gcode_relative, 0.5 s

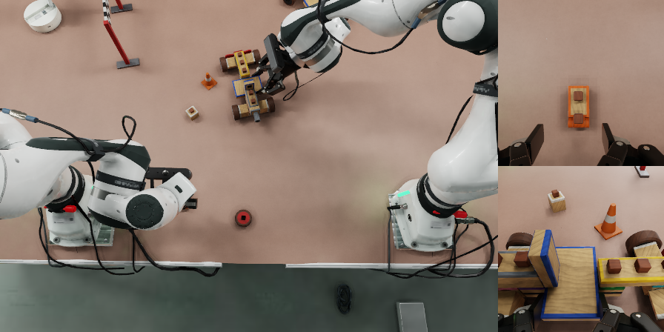R 388 -17 36, -16 69 -71, 97 24 1, 64. L -32 216 80, 26 1 -96, -2 -100 -2, 68. Camera -264 -1 1123, 31 1 -95, 1 -100 0

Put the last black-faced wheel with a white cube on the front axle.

T1 G91 G1 X0.0 Y0.0 Z0.0 A0.0 B0.0 C0.0 S24.3
T2 G91 G1 X-0.6 Y-0.6 Z0.2 A0.0 B0.0 C0.0 S67.9
